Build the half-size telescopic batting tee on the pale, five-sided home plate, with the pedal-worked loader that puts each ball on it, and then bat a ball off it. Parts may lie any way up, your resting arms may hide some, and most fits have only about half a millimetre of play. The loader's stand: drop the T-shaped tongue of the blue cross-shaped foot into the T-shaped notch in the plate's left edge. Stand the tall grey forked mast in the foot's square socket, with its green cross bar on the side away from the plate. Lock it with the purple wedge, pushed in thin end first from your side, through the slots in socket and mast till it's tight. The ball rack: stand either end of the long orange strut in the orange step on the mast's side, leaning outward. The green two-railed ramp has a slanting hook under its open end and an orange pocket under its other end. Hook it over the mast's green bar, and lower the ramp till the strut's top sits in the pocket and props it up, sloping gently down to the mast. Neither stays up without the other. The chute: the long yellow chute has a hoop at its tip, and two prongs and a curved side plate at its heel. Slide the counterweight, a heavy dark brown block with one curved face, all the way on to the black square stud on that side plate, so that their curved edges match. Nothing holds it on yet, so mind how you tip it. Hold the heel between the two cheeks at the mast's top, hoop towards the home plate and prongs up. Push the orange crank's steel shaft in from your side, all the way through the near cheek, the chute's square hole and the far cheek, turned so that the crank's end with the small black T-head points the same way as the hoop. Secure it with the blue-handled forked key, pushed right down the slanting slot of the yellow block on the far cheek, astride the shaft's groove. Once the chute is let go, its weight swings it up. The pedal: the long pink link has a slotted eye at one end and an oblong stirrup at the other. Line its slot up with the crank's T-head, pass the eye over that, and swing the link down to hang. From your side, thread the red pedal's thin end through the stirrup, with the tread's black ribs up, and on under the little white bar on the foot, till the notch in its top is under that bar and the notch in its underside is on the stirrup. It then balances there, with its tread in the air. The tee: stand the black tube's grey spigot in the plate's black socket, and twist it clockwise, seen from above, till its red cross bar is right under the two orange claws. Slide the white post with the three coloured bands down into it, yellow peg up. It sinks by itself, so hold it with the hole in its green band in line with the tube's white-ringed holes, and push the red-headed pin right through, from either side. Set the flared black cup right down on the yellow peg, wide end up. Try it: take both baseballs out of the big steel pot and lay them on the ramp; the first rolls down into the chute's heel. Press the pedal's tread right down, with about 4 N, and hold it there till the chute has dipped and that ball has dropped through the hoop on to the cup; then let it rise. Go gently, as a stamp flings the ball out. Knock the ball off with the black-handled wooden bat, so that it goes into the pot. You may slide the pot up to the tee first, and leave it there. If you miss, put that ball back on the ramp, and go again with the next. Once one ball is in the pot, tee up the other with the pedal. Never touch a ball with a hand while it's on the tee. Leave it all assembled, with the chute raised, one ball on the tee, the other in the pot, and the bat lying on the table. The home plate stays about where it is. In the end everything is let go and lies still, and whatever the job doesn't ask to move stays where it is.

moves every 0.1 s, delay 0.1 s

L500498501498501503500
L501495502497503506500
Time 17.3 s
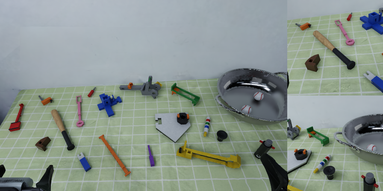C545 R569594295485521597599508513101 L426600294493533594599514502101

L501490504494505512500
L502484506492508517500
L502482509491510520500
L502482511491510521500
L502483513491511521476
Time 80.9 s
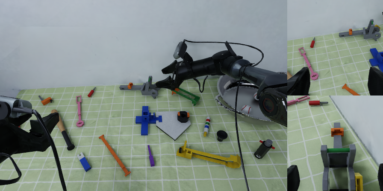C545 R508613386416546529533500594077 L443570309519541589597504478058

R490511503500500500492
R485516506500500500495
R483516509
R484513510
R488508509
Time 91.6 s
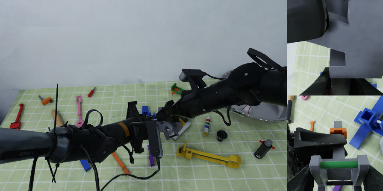C545 R508601330434570527571546554047 L498615335550557565509571431016

hold
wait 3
R500500500500500500514
R500500500500500500510
R500500500500500500507
hold
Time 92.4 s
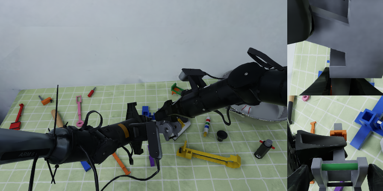C545 R507601330434570527571546554056 L497616335550558565509571430016

R501502499 L501497502
R501502499 L501498502
R501502499 L501498502
R501502499 L501498501
R501502499 L501498501
R500502499 L501498501
L501498501
L501498501
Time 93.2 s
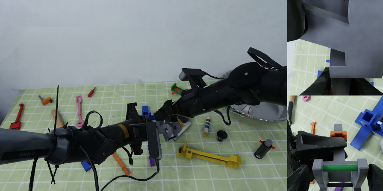C545 R507601330434570527570546554056 L497616335550558565508571430016

L501498501
hold
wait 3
R506494498
R512489496
R517484493
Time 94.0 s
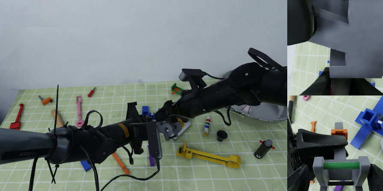C545 R507601329434570527570546554056 L498615335550557565509571431016

R520483492
R514489494
R508495496
R504500498
R503501499
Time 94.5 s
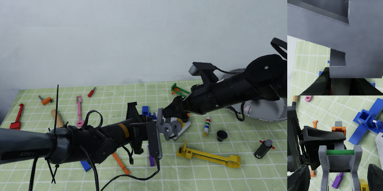C545 R513595328434569528570545555056 L498615335550557565509571431016

R502500499
R502500499
hold
hold
hold
hold
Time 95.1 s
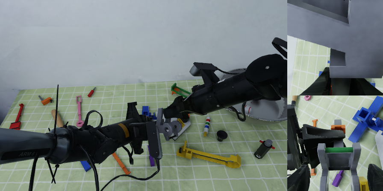C545 R513595327434570527571546554056 L498615335550557565509571431016

hold
R501490503502501501500 L497501500498497499490
R501480506503501503500 L494503500496494498490
R503468511504502505540 L490504500494491496490
R504459516504503507540 L488505499493489495490
R504455517504504507530 L486505498493487494490
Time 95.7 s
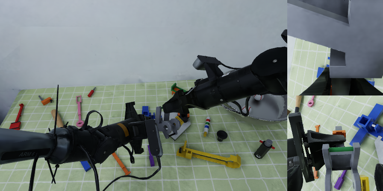C545 R514589329432567530570547554080 L496615336548558566515569429016

R502469512503503505511 L488505497494490496490
R504477519499503505500 L487502500495490495490
R508482528495504506500 L485497503496488493490
R509485529494505506500 L485497504496488493490
R508504530489505504500 L484493507498487491490
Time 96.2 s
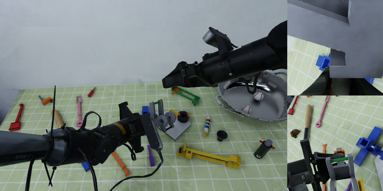C545 R516577336429562534569551552100 L493615337543558569529564429016

R507519530486504504500 L483490510500486490490
R507527531484504503500 L481487513501486490490
R507534527484503502500 L480485514501485490490
R506536524485503502500 L480484514501485489490
R506539521485502502500 L480483515502485489490
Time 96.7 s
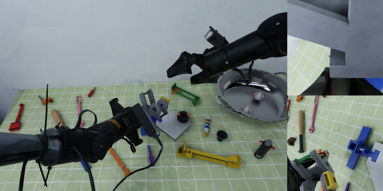C545 R521584349428565527570562536100 L488610341537553576550558436016

R504527515490502502500 L485487511502490492490
R503524512491502502500 L485485514503488490490
R502524511491501502500 L484481517504485487490
R500518508493501502500 L484477521505482483490
R499511505496501501500 L485476522505481482490
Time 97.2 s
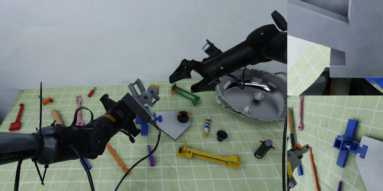C545 R523595354428567519570567525100 L484606345531548582565552445016

R498503503 L492479521506481481490
R498501503 L499484520505482481490
R498501502 L507490518505484480490
R498501502 L513493515505485480490
R498501502 L517497512505485480490
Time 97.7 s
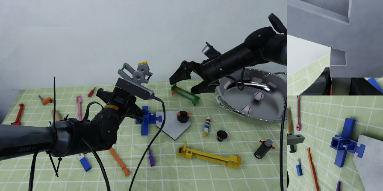C545 R524597355429568518570568522100 L483598354519533592589533470016

R498501501 L518500509505485480490
R498500501 L517506504503486480490
L514511501501487482490
L511511499500490486490
L507512499500493490490
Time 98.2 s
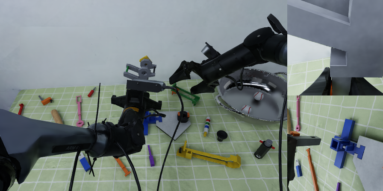C545 R523598355428567518570568522100 L491599357509526596599509489016

L504511499500495494490
L502510499500496495490
L502509499500497496490
L502507499500497497490
L501508500
